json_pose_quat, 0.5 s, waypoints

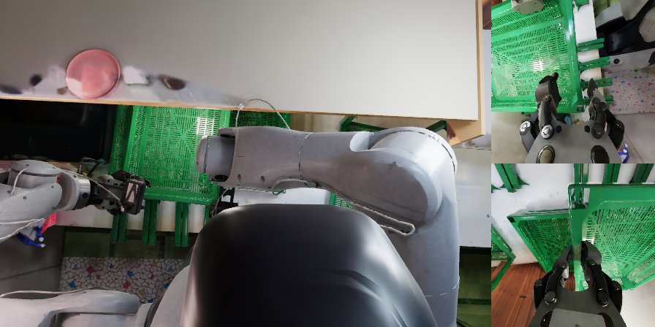R 297 96 234, 0 10 -100, 5 99 10, 15. L 229 288 272, 6 -60 -80, -97 15 -18, 52. Camera 181 28 1072, 17 1 -99, 5 -100 0
{"right": {"position": [0.297, 0.096, 0.234], "rotation": [0.001, 0.025, 0.999, 0.049], "gripper": 0.015}, "left": {"position": [0.229, 0.288, 0.272], "rotation": [0.176, 0.594, -0.739, 0.266], "gripper": 0.052}}

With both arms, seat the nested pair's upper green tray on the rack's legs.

{"right": {"rotation": [0.000, 0.026, 0.998, 0.050], "gripper": 0.000}, "left": {"position": [0.278, 0.336, 0.281], "rotation": [0.111, 0.354, -0.851, 0.372]}}
